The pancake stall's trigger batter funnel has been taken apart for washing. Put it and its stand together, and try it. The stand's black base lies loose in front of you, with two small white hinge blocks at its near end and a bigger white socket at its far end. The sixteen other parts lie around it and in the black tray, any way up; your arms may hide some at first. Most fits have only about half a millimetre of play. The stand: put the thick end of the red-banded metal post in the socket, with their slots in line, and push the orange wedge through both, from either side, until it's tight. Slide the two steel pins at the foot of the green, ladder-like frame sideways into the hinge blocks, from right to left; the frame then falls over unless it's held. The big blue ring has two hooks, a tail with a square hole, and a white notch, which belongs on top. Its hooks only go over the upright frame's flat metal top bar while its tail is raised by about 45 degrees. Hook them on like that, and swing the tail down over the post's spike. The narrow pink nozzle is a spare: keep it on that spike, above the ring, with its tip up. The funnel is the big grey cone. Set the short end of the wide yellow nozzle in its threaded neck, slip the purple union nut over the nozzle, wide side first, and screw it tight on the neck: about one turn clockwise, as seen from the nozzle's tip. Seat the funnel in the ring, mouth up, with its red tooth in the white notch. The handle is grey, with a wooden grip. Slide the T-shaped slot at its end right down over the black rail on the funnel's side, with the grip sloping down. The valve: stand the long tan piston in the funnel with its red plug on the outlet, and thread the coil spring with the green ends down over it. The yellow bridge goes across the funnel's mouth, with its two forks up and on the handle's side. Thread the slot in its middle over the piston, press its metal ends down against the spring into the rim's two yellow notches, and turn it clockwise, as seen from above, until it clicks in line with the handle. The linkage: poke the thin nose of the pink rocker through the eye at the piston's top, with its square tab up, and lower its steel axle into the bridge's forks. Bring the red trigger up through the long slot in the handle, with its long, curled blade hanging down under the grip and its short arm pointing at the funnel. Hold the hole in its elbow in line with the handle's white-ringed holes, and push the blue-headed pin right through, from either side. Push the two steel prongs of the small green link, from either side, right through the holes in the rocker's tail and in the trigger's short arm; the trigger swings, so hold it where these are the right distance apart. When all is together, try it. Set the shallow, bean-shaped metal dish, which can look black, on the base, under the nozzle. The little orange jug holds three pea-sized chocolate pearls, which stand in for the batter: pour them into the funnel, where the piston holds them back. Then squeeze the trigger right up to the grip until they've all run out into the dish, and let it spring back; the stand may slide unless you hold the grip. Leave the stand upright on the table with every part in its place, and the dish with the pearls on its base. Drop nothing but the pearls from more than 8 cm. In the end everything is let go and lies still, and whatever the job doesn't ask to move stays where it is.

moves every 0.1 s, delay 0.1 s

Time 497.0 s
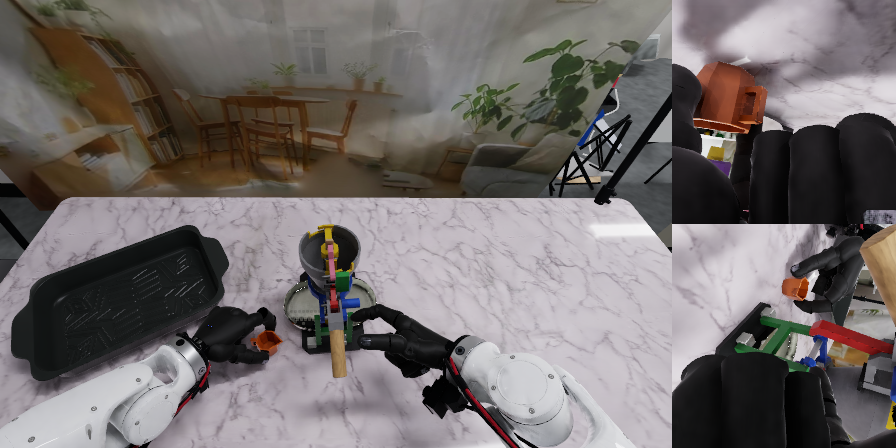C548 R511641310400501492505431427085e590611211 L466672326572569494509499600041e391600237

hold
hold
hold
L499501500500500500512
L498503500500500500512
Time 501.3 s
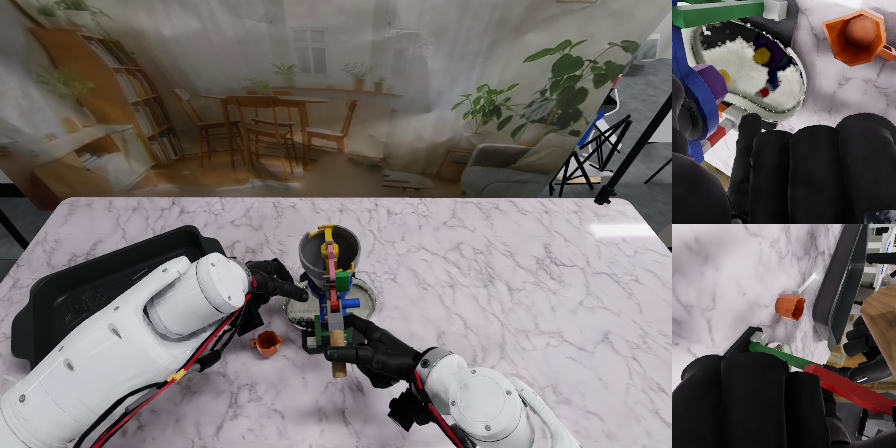C548 R500644307400501491505432427081e585614211 L481647337585552502459564564050e404605252

R504493504497500500489
R503493501495501499495
R503493499494501499493
R503493499494500499495
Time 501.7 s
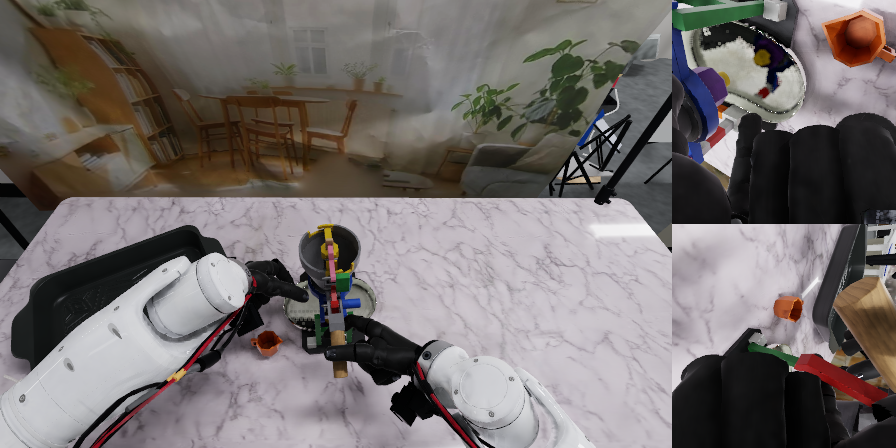C548 R500642307400501492505427432065e586614213 L481647337585552502459565564050e404605252

R503493500494500499493
R502492501494500499495
R502492501494500500493
R502492501494500500495
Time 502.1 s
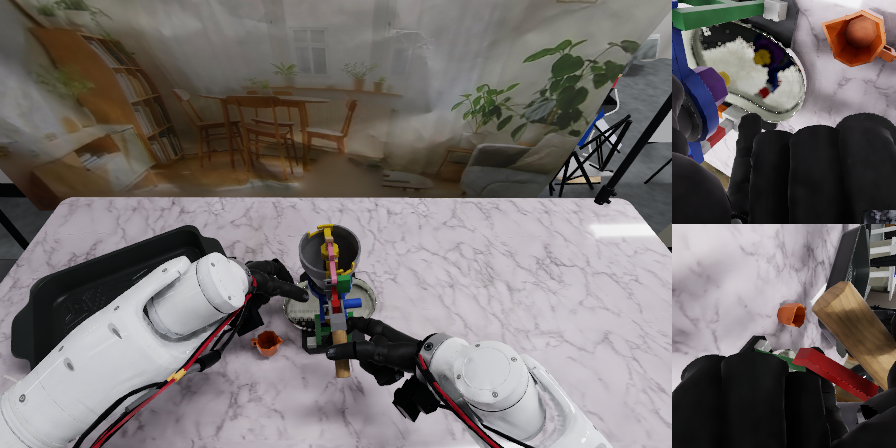C548 R501639306400501491505421439053e586614215 L481647337585552502459565564050e404605252

R502492501495501499492
R502492502495501499494
R501492502495500499492
R501492502496500500494
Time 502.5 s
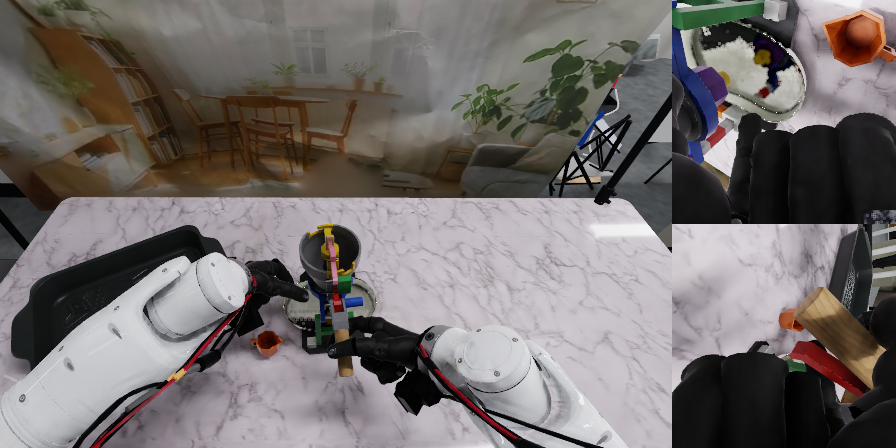C548 R501637306400502491503416447039e586614218 L481647337585552502459565564050e404605252

R501492502497500500492
R500493502497500499495
R500495502499500499487
R500497501500500500489
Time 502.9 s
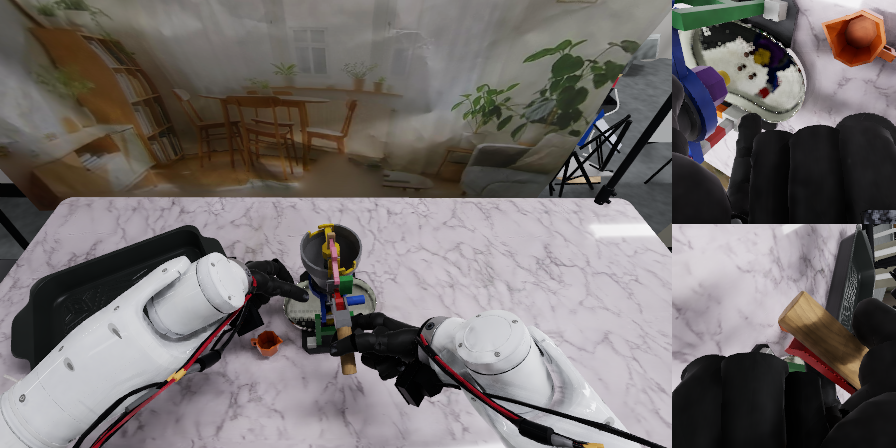C548 R501635307400502491503413450023e586614221 L481647337585552502459565564050e404605252

hold
hold
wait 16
R500500500500500500513
R501500500500500500513
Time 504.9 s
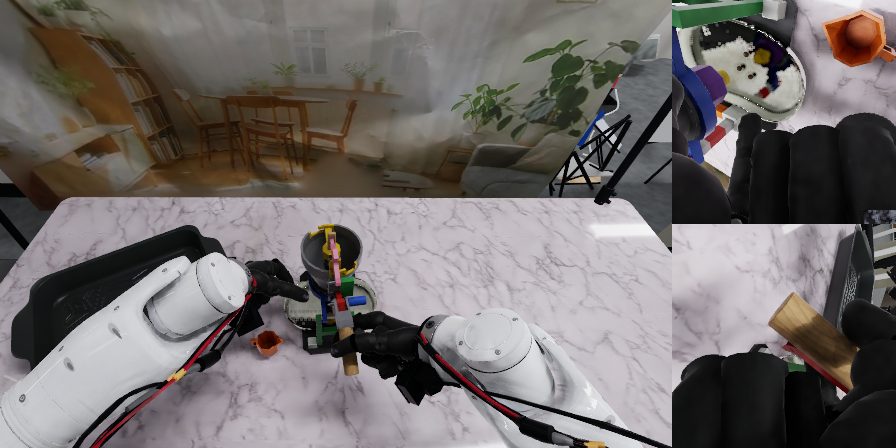C548 R501635307400502491503413450022e587614220 L481647337585552502459565564051e404605252

R501505499504500500519
R501510499507500501515
R501514498509500501520
R501516498510500501515
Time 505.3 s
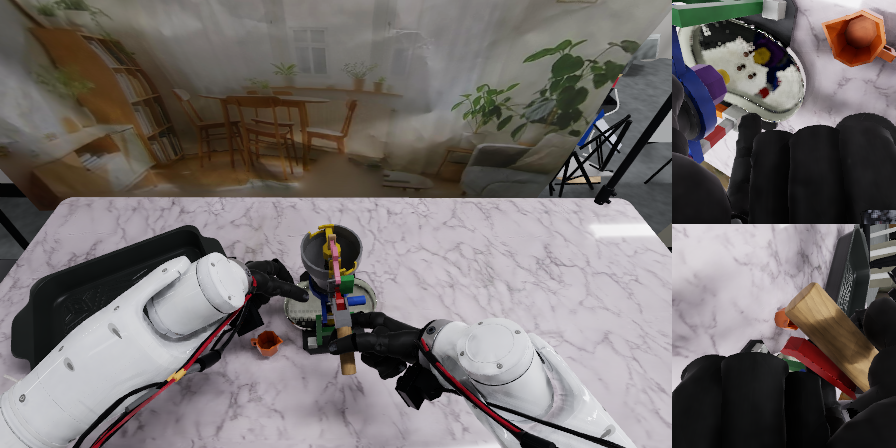C548 R501637307400502491504419441046e587614217 L481647337585552502459565564051e404605252

R499516499511500501520
R498516500511500501515
R495516496508500501527
R494517494506500501521
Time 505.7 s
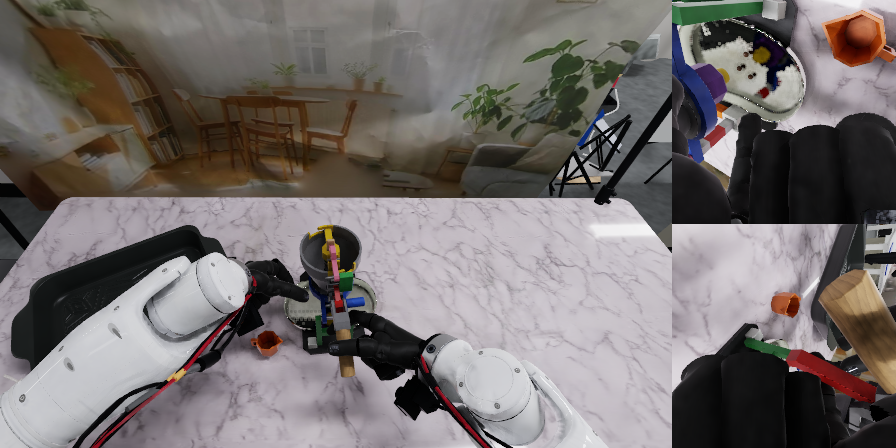C548 R501641308400502492505430428076e586614213 L481647337585552502459565564051e404605252

R495511495503500500509
R498507496
R508500501
R517497504
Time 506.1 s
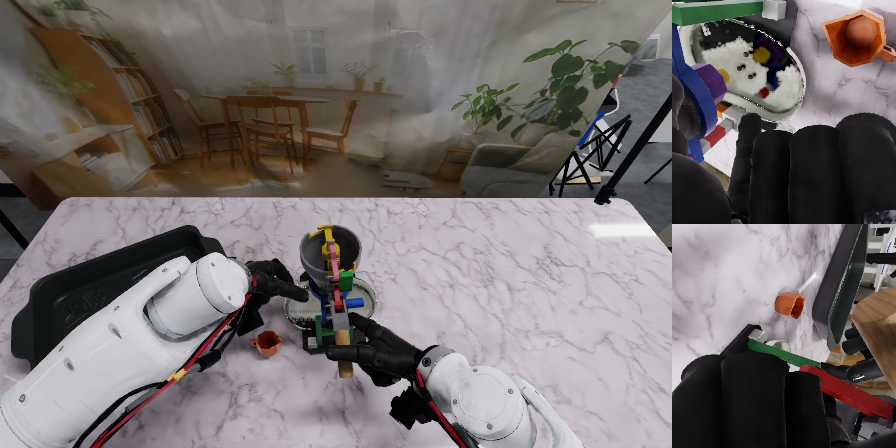C548 R501644307400502492505432427085e586613211 L481647337585552502459565564051e404605252

R523495506
R523495506499500500500
R521496505
R518497505
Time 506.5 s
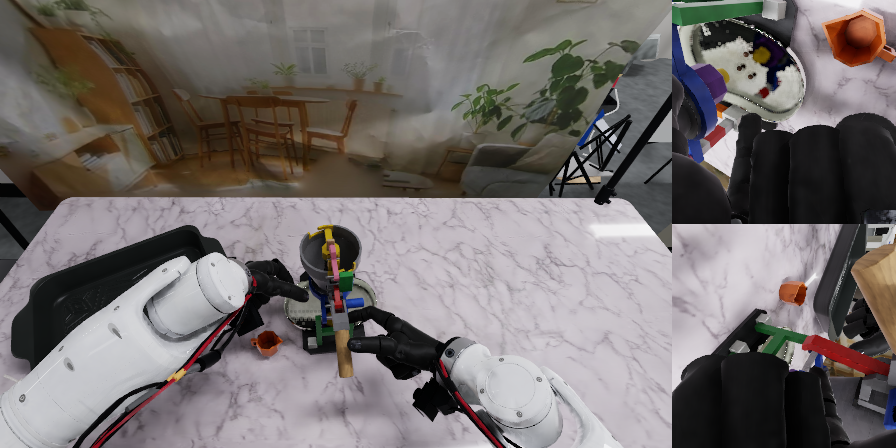C548 R510641310400502491505432427085e590611211 L481647337585552502459565564051e404605252

R515499504
R509501501
R507501501
R507501500
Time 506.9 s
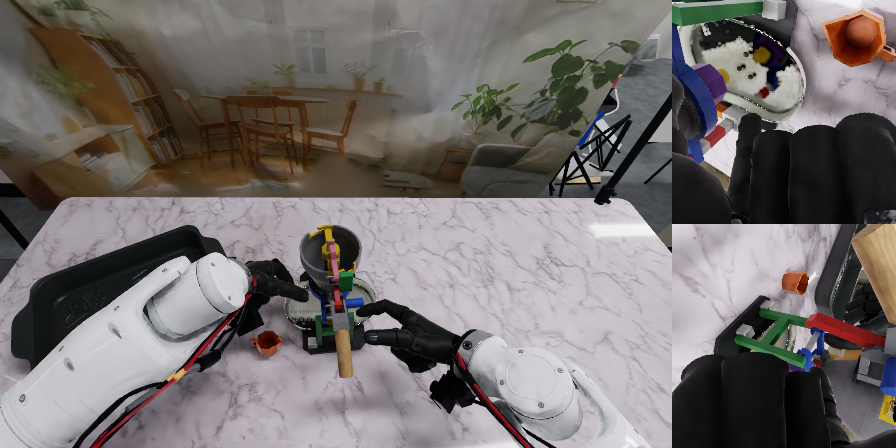C548 R514640311400502492505432427085e592610212 L481647337585552502459565564051e404605252

R508501501
R507501501
R507501501
R508501501
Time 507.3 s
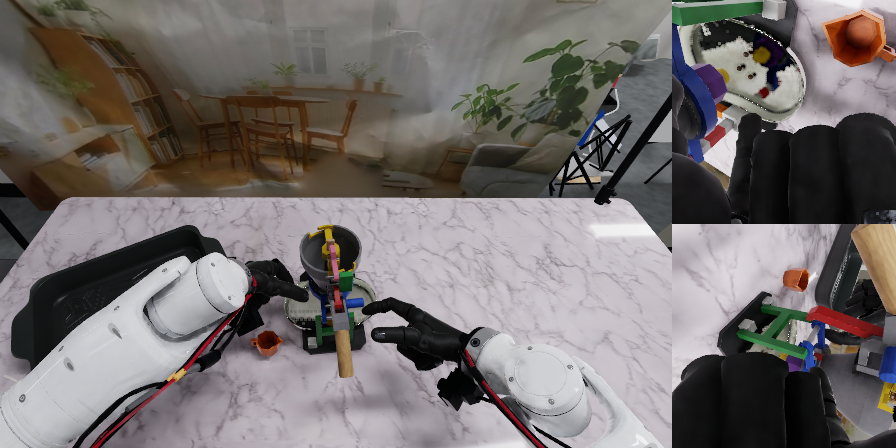C548 R517639312400502492505432427085e593609212 L481647337585552502459565564051e404605252

R506502501
R503502500
R500502499
R500502499
